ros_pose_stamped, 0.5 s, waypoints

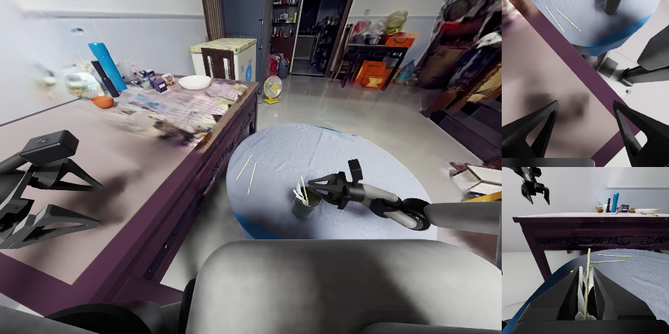R 349 -132 159, 26 96 -8, 96 -26 -1, 22. L 210 360 285, 27 -42 -86, -85 -53 0, 89. Base. Camera 63 62 531, 70 0 -71, 0 -100 0
right_pose: {position: {x: 0.3489, y: -0.1319, z: 0.1588}, orientation: {x: -0.585, y: -0.444, z: -0.538, w: 0.413}}
right_gripper: {position: 0.0216}
left_pose: {position: {x: 0.2104, y: 0.3604, z: 0.2853}, orientation: {x: 0.846, y: -0.466, z: 0.227, w: 0.126}}
left_gripper: {position: 0.0893}
base: {forward: 0.0000, left: 0.0000, turn_left: 0.000}

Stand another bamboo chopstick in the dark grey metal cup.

right_pose: {position: {x: 0.3494, y: -0.2033, z: 0.1476}, orientation: {x: -0.573, y: -0.641, z: -0.346, w: 0.375}}
right_gripper: {position: 0.0234}
left_pose: {position: {x: 0.2103, y: 0.3606, z: 0.2851}, orientation: {x: 0.846, y: -0.466, z: 0.227, w: 0.125}}
left_gripper: {position: 0.0892}
